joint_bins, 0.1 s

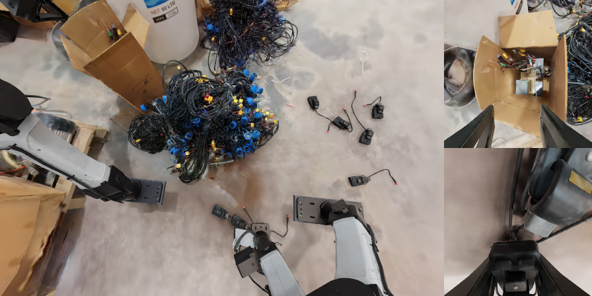R joints 124 128 36 1 0 29, -124 -137 24, 3 -2 -100, 100 9 3, 42. L joints 25 116 133 -80 18 65, 435 472 465, 52 -10 -85, -61 -74 -29, 49. Camera 49 -2 738, 23 7 -97, 10 -99 -4

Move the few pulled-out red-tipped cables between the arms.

128 128 128 127 128 128 151 128 128 128 128 128 128 130
